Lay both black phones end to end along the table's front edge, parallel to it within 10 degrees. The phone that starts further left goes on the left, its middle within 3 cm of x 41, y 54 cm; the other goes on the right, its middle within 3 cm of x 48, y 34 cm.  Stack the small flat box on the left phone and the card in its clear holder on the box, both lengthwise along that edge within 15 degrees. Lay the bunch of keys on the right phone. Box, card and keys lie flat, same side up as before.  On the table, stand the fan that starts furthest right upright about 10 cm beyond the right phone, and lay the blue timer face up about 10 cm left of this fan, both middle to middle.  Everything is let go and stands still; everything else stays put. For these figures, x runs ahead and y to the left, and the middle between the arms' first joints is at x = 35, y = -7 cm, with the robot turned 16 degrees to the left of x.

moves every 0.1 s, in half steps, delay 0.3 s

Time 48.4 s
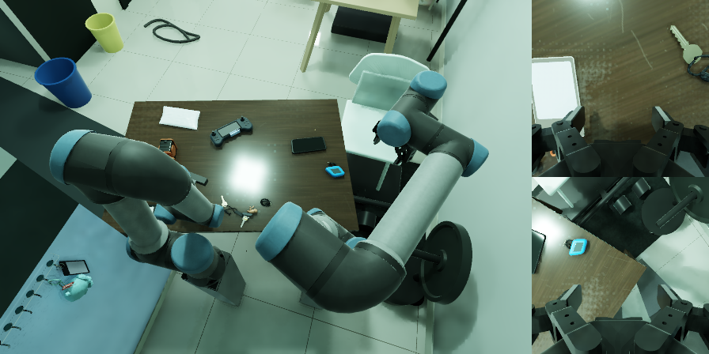C562 R597699376502600499551498414085 L423786368500600500592500460076

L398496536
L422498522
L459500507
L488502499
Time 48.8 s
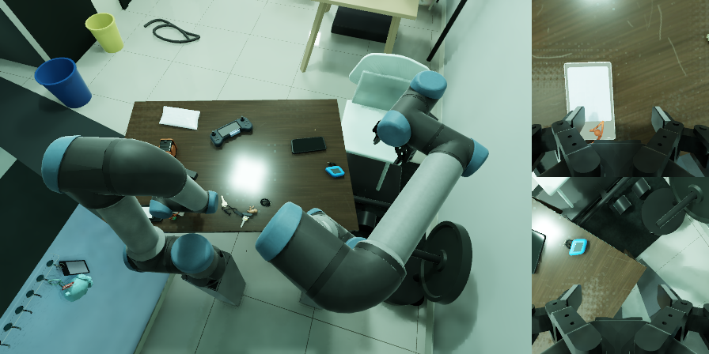C562 R597699376502600499551498414085 L408786376500600501593500463076

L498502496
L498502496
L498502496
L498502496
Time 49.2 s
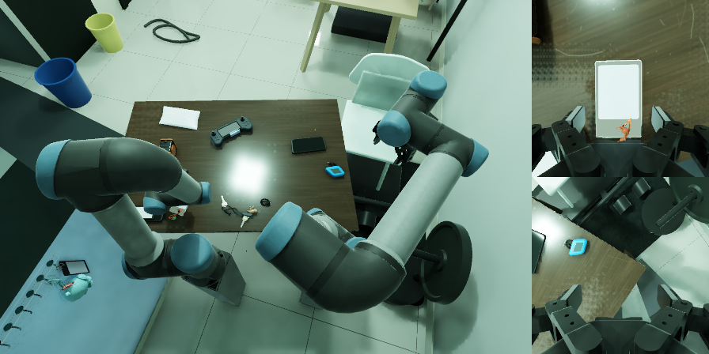C562 R597699376502600499551498414085 L403785377500600501593500463076

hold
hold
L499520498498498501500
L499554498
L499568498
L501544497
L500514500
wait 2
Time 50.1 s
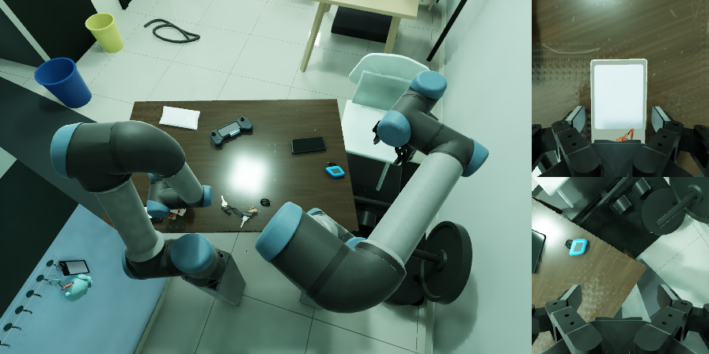C562 R597699376502600499551498414085 L403795377500600500593500464076

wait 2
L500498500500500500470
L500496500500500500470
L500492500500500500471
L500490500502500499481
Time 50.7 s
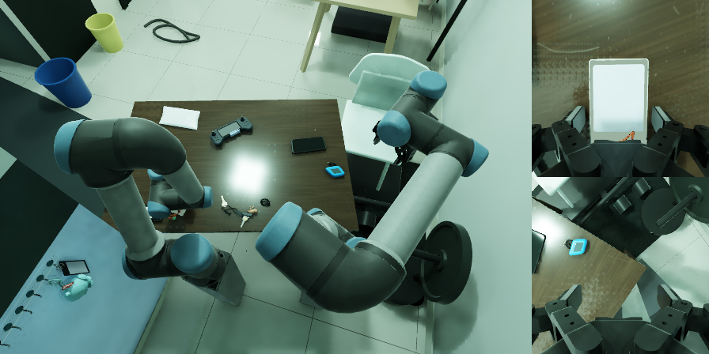C562 R597699376502600499551498414085 L403795377500600500593500464075

L501482502502500499481
L501474502500500500481
L501432502500484500490
L501396502500468500490
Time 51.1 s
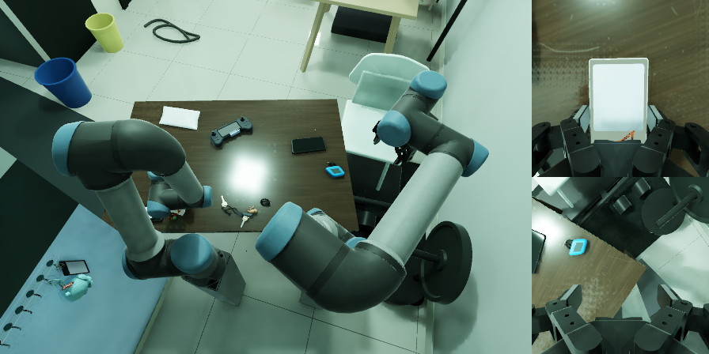C562 R597699376502600499551498414085 L403793377500600500593500464064

L500414504502472499490
L500462504502488499490
hold
hold
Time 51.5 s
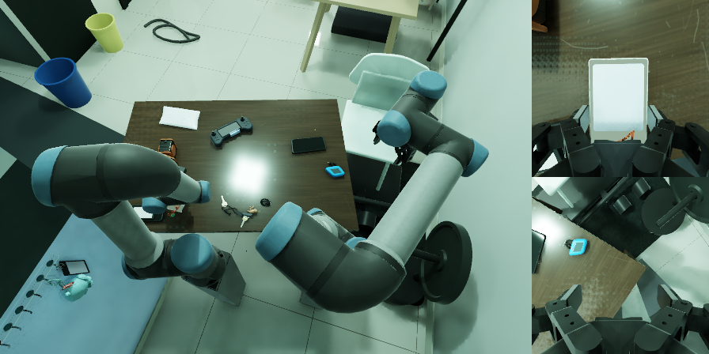C562 R597699376502600499551498414085 L403779377500600499597500477064

hold
hold
L496500502500496500490
L489500500500488500490
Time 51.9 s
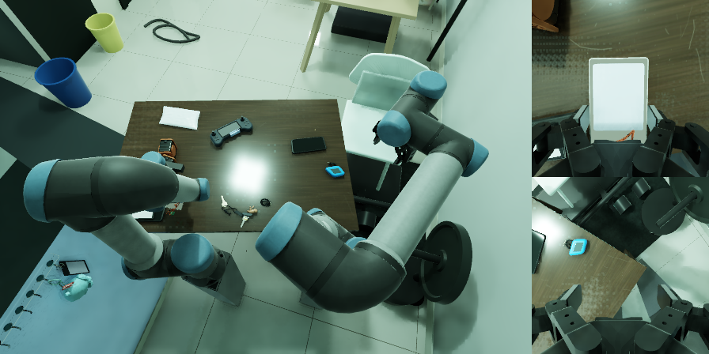C562 R597699376502600499551498414085 L403779377500600500597500477064

L480500500500474500490
L471500498500460500490
L459502497500446500490
L451504494500436500490
L444506493500426500490
L439506491500420500490
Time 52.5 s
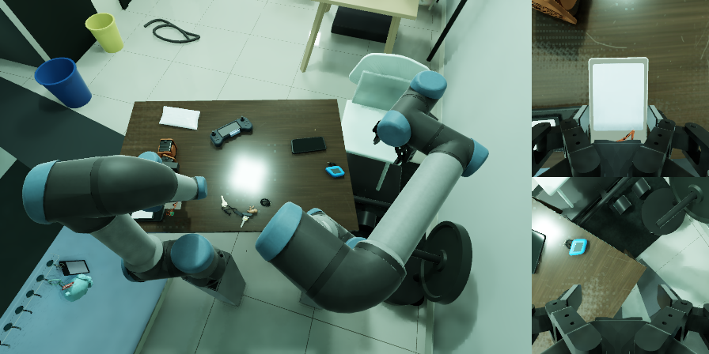C562 R597699376502600499551498414085 L399779377500600500600500499064

L432506487500416500490
L431506483500414500490
L432506480498414501490
L431506479498414501490
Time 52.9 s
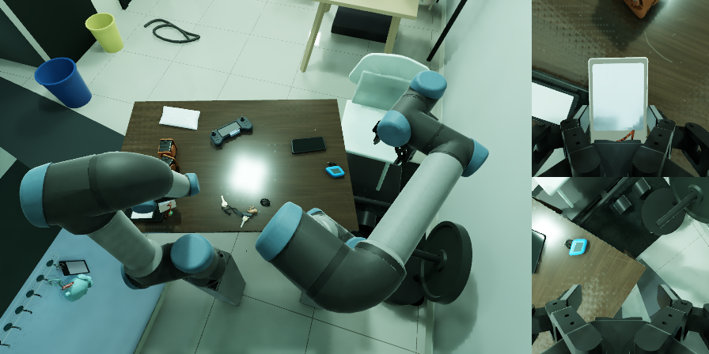C562 R597699376502600499551498414085 L388780375500600500588500547064

L434506475500418500490
L437506472500422500490
L444506473500430500490
L450506477499438498490
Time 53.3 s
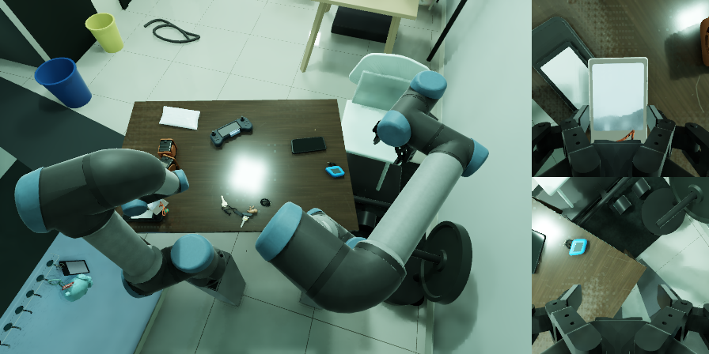C562 R597699376502600499551498414085 L375780371500600500552500586064

L460506479500450500490
L468506484500462500490
L482504489500476500490
L490504493499488498490
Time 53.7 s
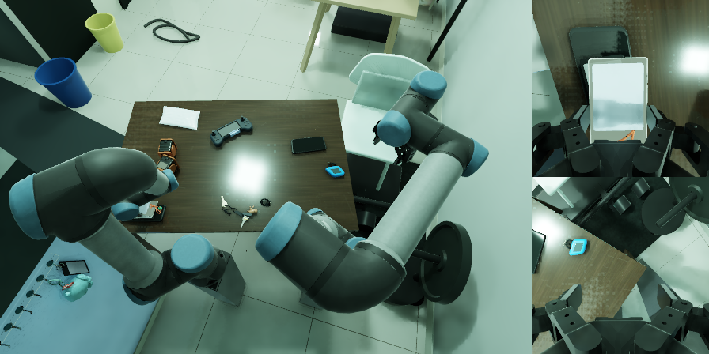C562 R597699376502600499551498414085 L366781367500600500513500599064

L497502497
hold
hold
hold
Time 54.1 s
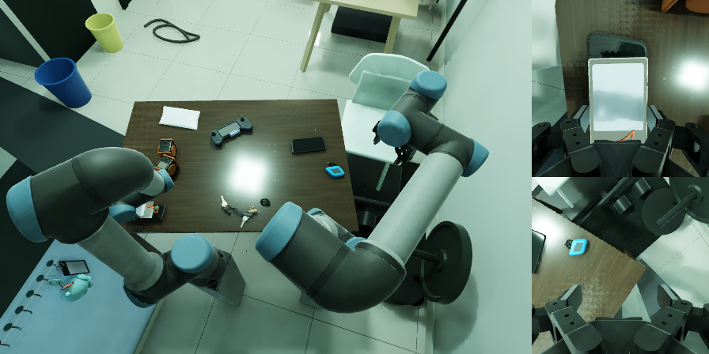C562 R597699376502600499551498414085 L364781365500600500503500600064

hold
L500518500
L500546500
L502556499
L502538499
L502512499
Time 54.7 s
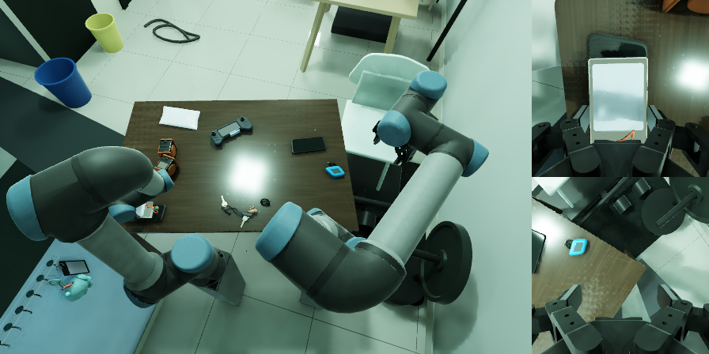C562 R597699376502600499551498414085 L363785366500600500503500600064

hold
hold
hold
L502500499500500500515
